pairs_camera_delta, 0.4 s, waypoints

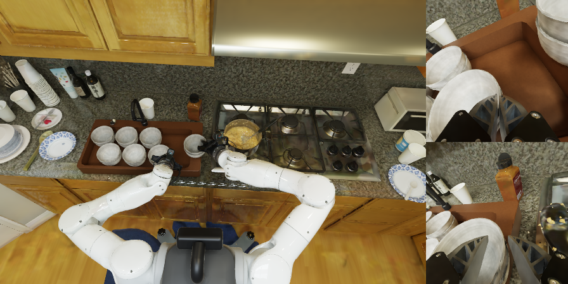R -41 -7 1168, -45 -36 82, 88 -5 47, 26. L -222 72 1190, -5 -26 96, 92 37 15, 2. Camera 1113, 2 -56 -83

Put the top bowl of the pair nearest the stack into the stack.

R: position x=-1 y=-6 z=-46 rotation rx=-0.4 ry=+0.1 rz=-0.2 grip=+1 | L: position x=+8 y=-32 z=-69 rotation rx=+4.8 ry=+8.9 rz=+8.2 grip=-2
